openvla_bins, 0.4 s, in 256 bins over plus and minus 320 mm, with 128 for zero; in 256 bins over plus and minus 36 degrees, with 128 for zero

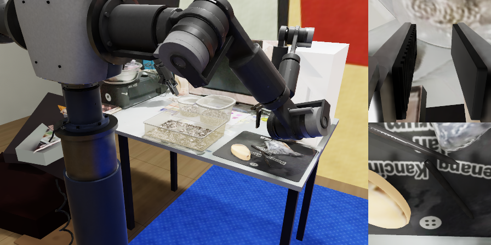R 306 28 1083, -4 93 37, 83 24 -51, 74. L -51 -168 1647, 37 68 63, -65 -29 70, 22. Camera 539, 0 -92 -39

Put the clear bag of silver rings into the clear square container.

128 128 128 128 128 128 252 130 129 135 133 131 128 81
